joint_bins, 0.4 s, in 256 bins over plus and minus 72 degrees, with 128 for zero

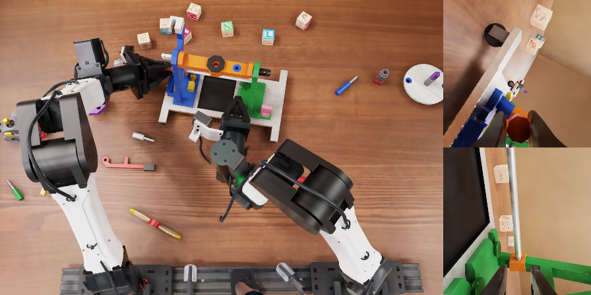R joints 49 131 48 72 56 -78, 401 0 73, 99 -12 -10, 9 -9 99, 18. L joints 9 132 80 0 66 -64, 501 173 63, 40 -86 -31, 47 -10 88, 17. Camera 37 35 886, 30 0 -95, -1 -100 -1

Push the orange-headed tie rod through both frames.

128 128 128 128 128 128 47 128 128 128 127 127 128 81
